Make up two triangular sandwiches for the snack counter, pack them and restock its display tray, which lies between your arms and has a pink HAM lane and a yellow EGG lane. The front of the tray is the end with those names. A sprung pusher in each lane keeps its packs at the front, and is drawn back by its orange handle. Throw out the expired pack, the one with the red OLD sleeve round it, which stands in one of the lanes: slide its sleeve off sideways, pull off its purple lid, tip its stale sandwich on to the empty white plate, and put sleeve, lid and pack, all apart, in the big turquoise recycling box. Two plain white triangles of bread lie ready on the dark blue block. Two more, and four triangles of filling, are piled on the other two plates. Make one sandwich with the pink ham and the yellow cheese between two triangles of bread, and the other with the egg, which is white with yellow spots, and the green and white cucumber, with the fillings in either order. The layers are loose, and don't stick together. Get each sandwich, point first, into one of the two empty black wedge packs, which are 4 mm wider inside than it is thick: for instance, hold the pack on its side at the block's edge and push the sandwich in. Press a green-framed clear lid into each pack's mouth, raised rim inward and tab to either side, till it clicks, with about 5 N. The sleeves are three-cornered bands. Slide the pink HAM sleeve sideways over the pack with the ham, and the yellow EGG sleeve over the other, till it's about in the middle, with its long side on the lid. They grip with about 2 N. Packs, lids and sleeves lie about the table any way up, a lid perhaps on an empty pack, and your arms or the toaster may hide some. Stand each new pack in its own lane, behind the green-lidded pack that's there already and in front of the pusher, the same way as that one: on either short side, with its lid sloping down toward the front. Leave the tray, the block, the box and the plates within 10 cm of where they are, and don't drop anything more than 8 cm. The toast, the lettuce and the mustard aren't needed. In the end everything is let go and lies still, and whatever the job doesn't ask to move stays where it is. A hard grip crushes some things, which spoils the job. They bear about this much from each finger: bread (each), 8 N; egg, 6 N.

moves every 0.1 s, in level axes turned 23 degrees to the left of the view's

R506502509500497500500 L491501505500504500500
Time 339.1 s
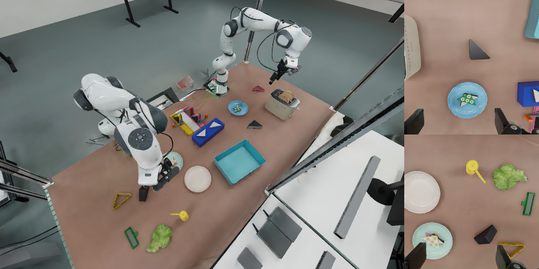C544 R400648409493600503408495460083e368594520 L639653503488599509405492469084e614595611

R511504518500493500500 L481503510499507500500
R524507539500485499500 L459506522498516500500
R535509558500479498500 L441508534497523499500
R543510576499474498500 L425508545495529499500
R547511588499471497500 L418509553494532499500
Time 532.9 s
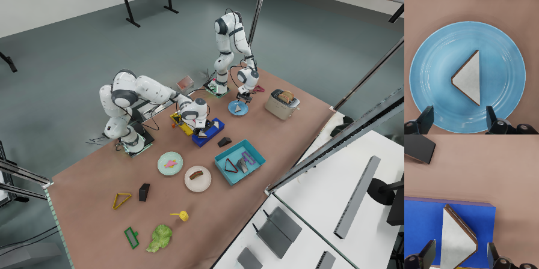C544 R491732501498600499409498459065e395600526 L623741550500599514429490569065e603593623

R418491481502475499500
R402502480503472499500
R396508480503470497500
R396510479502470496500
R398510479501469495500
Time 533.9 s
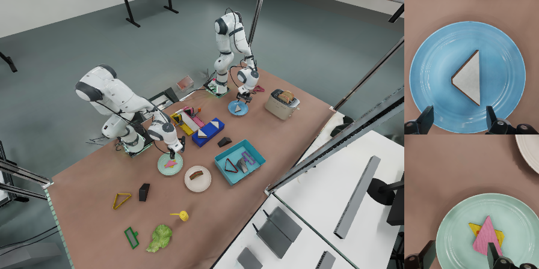C544 R427740481495600503461500408065e368591537 L623741550500599514429490569065e603593623

R429506485499477495500
R452503492498484496500
R470500496497489496500
R485498500497494496500
R491497501497496497500
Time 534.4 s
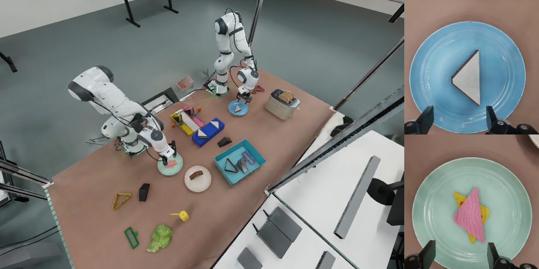C544 R410742477496600504480503402065e362591539 L623741550500599514429490569065e603593623

R493497501497497497500
R493497501497498497500
R493497501497498497500
R493497501497498497500
R493496502497499497500
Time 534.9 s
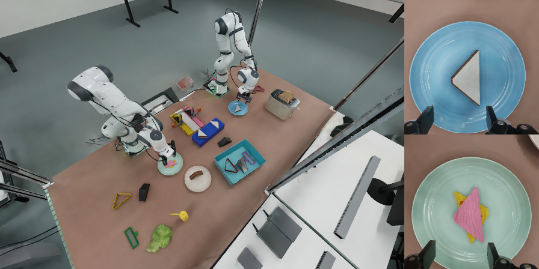C544 R409742477498600503482502402065e361591540 L623741550500599514429490569065e603593623

R494496501
R497497501
hold
hold
R502501499
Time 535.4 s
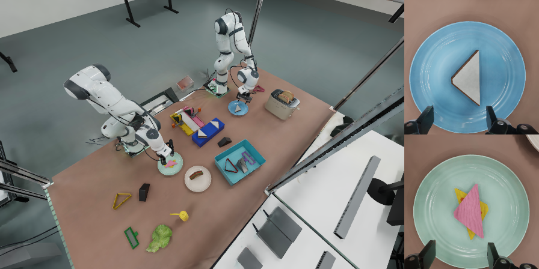C544 R408741478500600500482500402065e359591543 L623741550500599514429490569065e603593623

R502502499
R502502499
R502502499
R502502499
R502502499
R502502499
R502502499
R504506498501498501500
R507511498501497501500
R512520497501494501500
R517528497500491500500
R520533497501489500500
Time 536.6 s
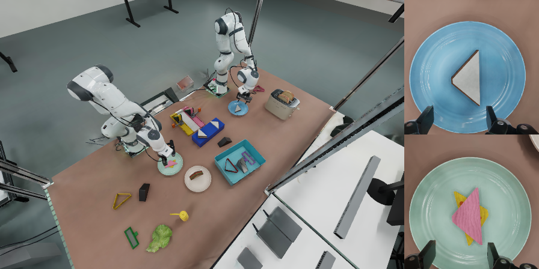C544 R410745477500600499488499401065e363591538 L623741550500599514429490569065e603593623

R521535498501489501500
R518532498502492501500
R515528498502494501500
R511524499501497500500
R508521500
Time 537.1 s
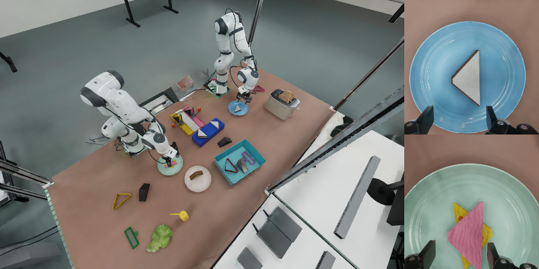C544 R414754476499600500497500400065e373593527 L623741550500599514429490569065e603593623

R506515501
R505511501
R505506501
R505503501
R505502501
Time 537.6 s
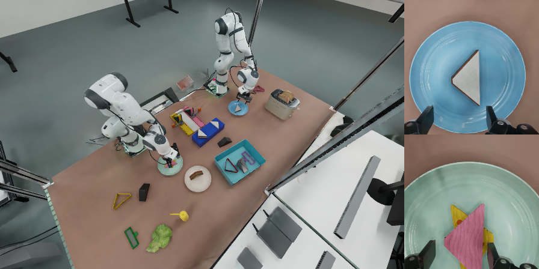C544 R414758476499600500497500400065e377595522 L623741550500599514429490569065e603593623

R504502502
R504503502
R503504501
R502504501
R501504500
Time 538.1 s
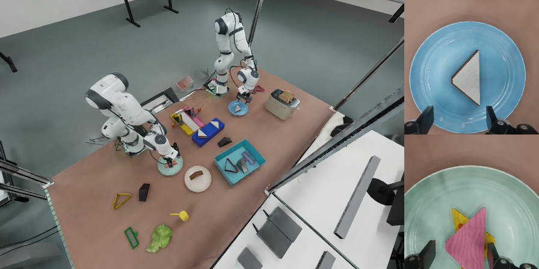C544 R415759476499600500497500400065e378595522 L623741550500599514428490569065e603593623

R500503500
R500502500
hold
hold
hold
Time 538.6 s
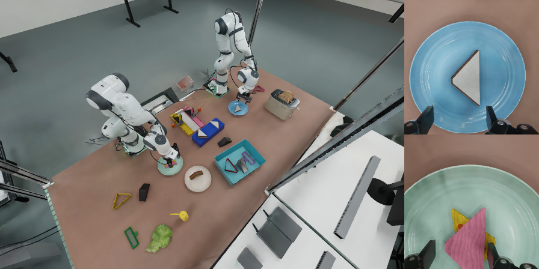C544 R415759476499600500497500400065e378596521 L623741550500599514428490569065e603593623

hold
R500500500500500500485
R500500500500500500485
R500500500500500500485
hold
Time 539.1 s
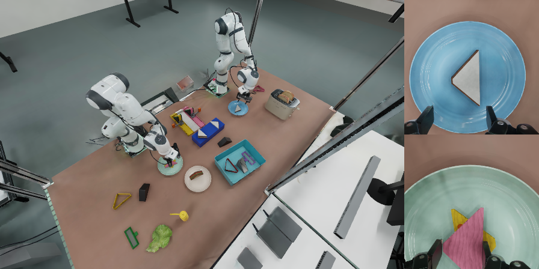C544 R415759476500600500497500400050e378596521 L623741550500599514428490569065e603593623

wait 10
R500498500
R500495500
R500491500
R500488500
R499487501
R498486502
R498487503
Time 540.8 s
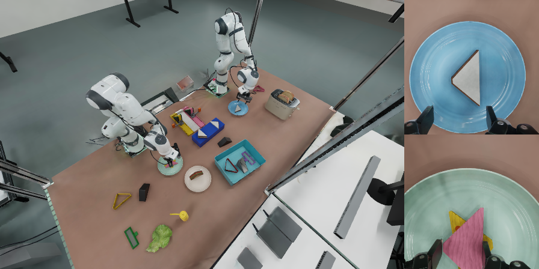C544 R416759475500600500497500400050e378595522 L623741550500599514428490569065e603593623

R497487503
R497488503
R497488504
R497488504
R497489503
R498490502
R498494502
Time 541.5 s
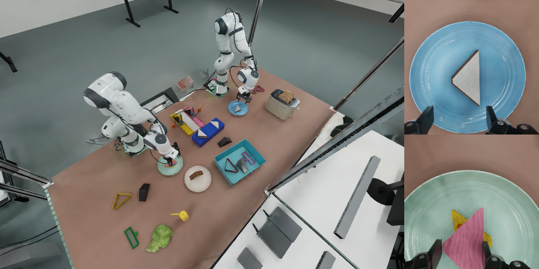C544 R416756476500600501497501400050e376594524 L623741550500599514428490569065e603593623

R497498502
R496502503
R497503502
R498503500
R500502498
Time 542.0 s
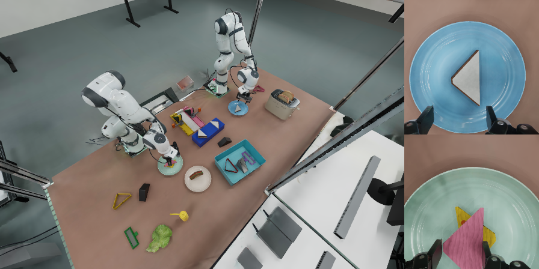C544 R415755477499600501497501400050e374594526 L623741550500599514428490569065e603593623

R501501497
R501501497
R501501497
R501501497
R501502497
R500502498
R499502498
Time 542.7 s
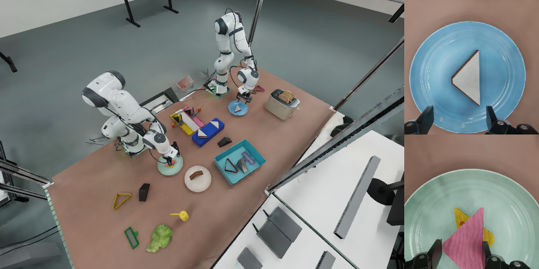C544 R416755476500600500497500400050e374594526 L623741550500599514428490569065e603593623

R499502499
R499502499
R500502499
R500502499
R509497503
R518493506
R539481513
R559470520
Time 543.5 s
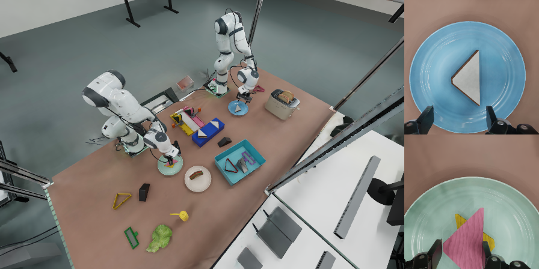C544 R420754477500600499496499400050e375594527 L623741550500599514428490569065e603593623

R576459528
R583451531
R585446533501503501500
R583445533501507501500
R582446533502515501500
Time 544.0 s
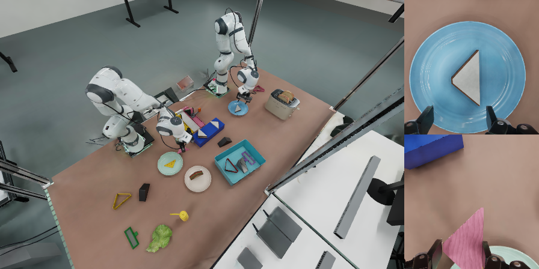C544 R450740487500600499492499400050e376593533 L623741550500599514428490569065e603593623

R582449533502522501500
R584456534502528501500
R587464535502531501500
R592478536503533501500
R595490536504534502500
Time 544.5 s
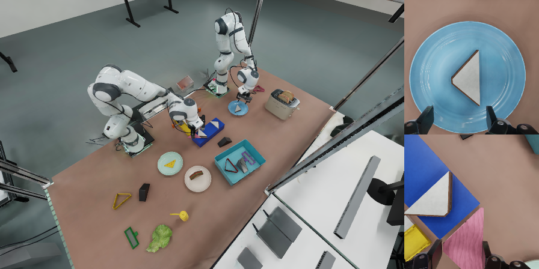C544 R480724498502600497455498411050e383595534 L623741550500599514428490569065e603593623

R598501536504535502500
R599508536504535503500
R599516537504535503500
R599521537504534503500
R595528535503533503500
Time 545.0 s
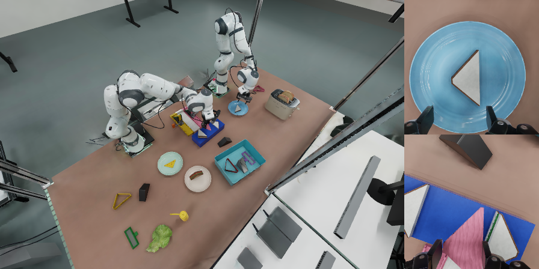C544 R512727510502600499420501441050e405606527 L623741550500599514428490569065e603593623

R590532533503531503500
R574530527502525503500
R560525522502519503500
R539514515501511502500
R524503510501506502500
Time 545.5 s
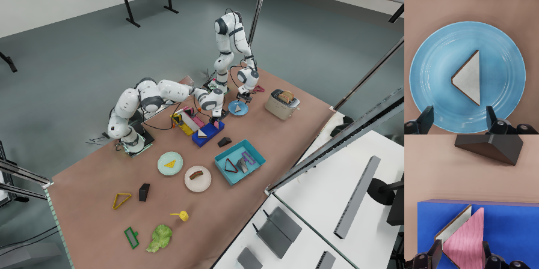C544 R535739517501600500406501466050e424623526 L623741550500599514428490569065e603593623

R512495507501502502500
R505491507
R503491508
R502492510
R502494510
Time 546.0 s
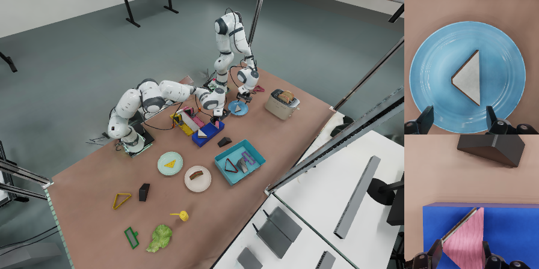C544 R536737517500600500406500467050e425625527 L623741550500599514428490569065e603593623

R502497509
R501500506
R501502503
R500503501
R500502500
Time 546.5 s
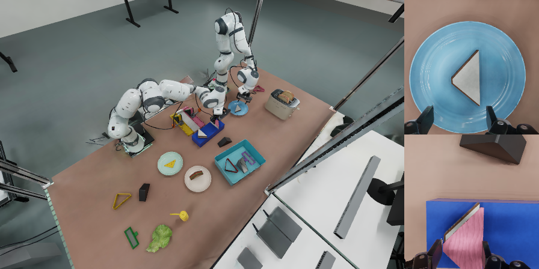C544 R537737519499600500406499467050e426625527 L623741550500599514428490569065e603593623

hold
hold
hold
hold
hold
hold
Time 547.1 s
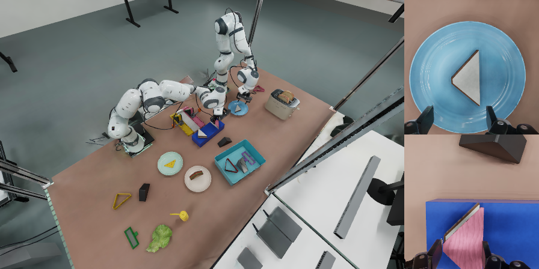C544 R537737519499600500405499467050e426626527 L623741550500599514428490569065e603593623

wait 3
R500503501
R501506501
R501511501
R502516501
R503516501
R505515500
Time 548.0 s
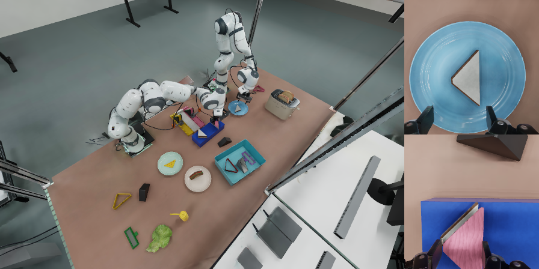C544 R536740519498600501405498468050e426627527 L623741550500599514428490569065e603593623

R505510500
R506507499
R506504499
R506502499
R505502499
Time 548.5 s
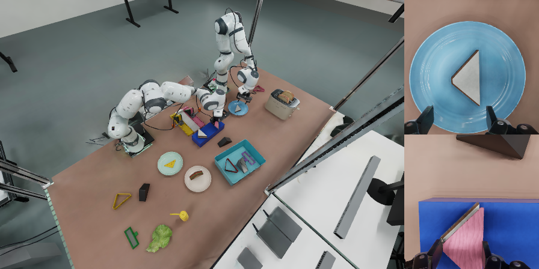C544 R536742519498600501405498468050e427628527 L623741550500599514428490569065e603593623

R505502499
R504503499
R503503499
R502502499
hold
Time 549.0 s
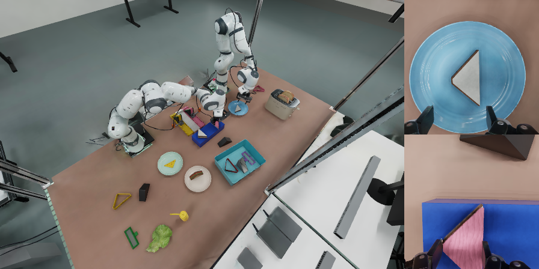C544 R537742519499600502406500467050e427628527 L623741550500599514428490569065e603593623

hold
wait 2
R500501499499500500515
R500501499499500500515
R500501499499500500514
hold
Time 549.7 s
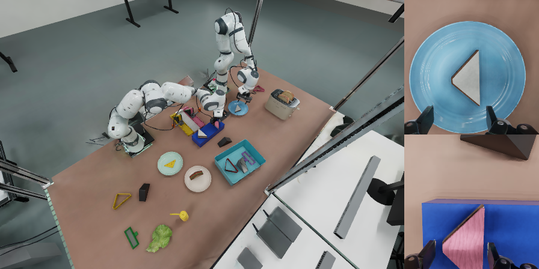C544 R538743519499600502406500467065e428628526 L623741550500599514428490569065e603593623

R499498499
R500497499
R499497499
R499497498
R498498498
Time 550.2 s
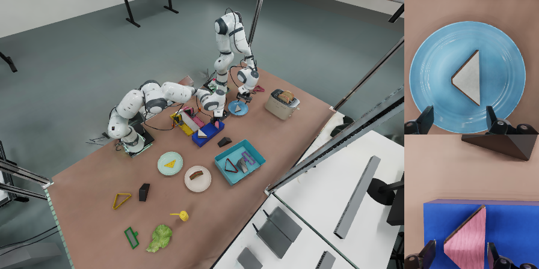C544 R538743519500600501406500467065e428628527 L623741550500599514428490569065e603593623

R498498499
R498499499
R498497500
R498495500
R497485500
R496474499500502500500
R484459495500508501500
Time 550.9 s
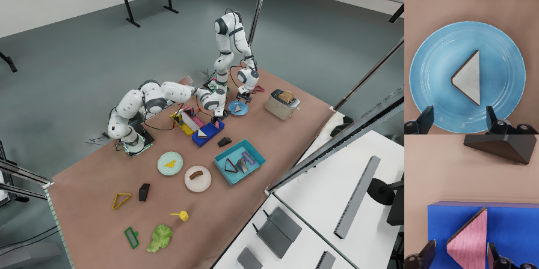C544 R539740519501600500406501467065e426627527 L623741550500599514428490569065e603593623

R471446492500515502500
R449441485501527502500
R429441480502536502500
R411446478503543502500
R400450477504547501500
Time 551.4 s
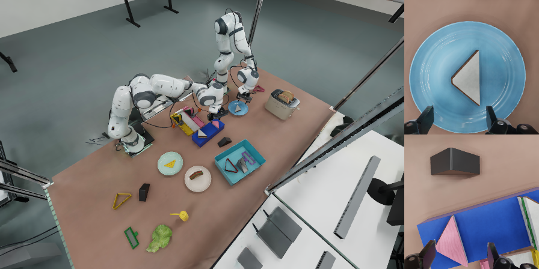C544 R526720509500600497400501503065e414613529 L623741550500599514428490569065e603593623

R395458478505550501500
R394466479505551500500
R395478480505551499500
R398487481504551499500
R400495481504547498500
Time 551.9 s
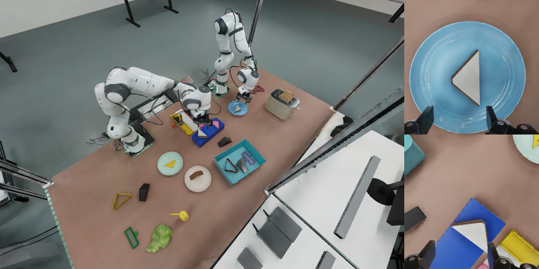C544 R493708496497600497421500561065e389597533 L623741550500599514428490569065e603593623

R402500480504543497500
R404506480504537496500
R405511480504533496500
R408523481503529496500
R411532482503527496500
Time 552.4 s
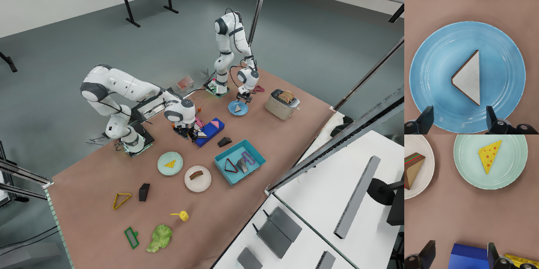C544 R460712483496600499454499589065e369592537 L623741550500599514428490569065e603593623

R417545484502525496500
R421553484502524497500
R427560485501522497500
R431564485501521498500
R442559487500517498500
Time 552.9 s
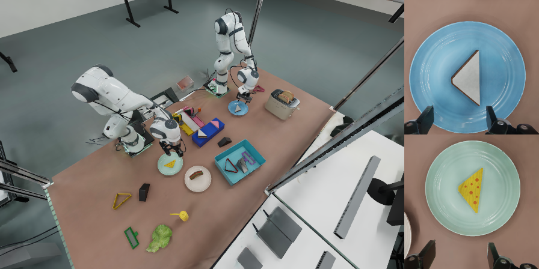C544 R433731475499600501479499598065e364591537 L623741550500599514428490569065e603593623

R452554488500515499500
R468539492500510500500
R480526496500507501500
R490514498500504500500
R494507500
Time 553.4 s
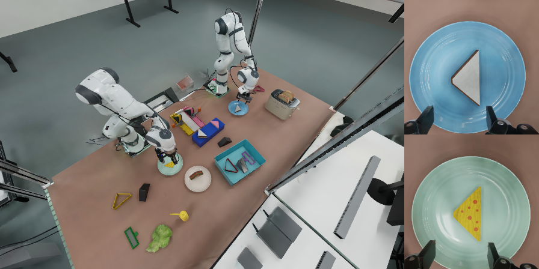C544 R423742472499600502488498599065e368592532 L623741550500599514428490569065e603593623

R495503500
R495503500
R495503500
R495503500
R495503501
R495503502
